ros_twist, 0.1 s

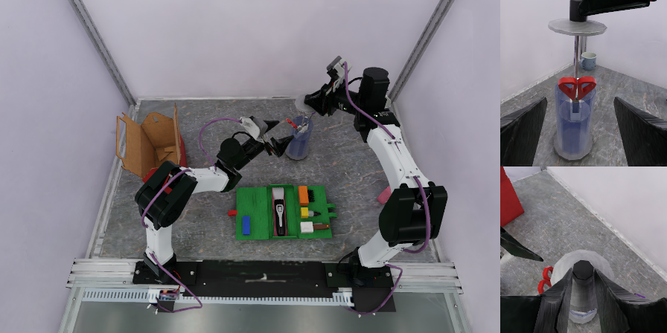R 459 -154 315, 60 77 -19, 79 -62 -1, 23. L 403 -73 233, 58 -77 26, -80 -60 3, 73. Camera -153 -5 970, 50 4 -87, 2 -100 -4

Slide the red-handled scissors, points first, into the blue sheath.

right_twist: {linear: {x: 0.000, y: 0.000, z: 0.000}, angular: {x: 0.00, y: 0.00, z: 0.00}}
right_gripper: {position: 0.000}
left_twist: {linear: {x: 0.040, y: -0.037, z: 0.006}, angular: {x: 0.02, y: -0.05, z: -0.01}}
left_gripper: {position: 0.074}
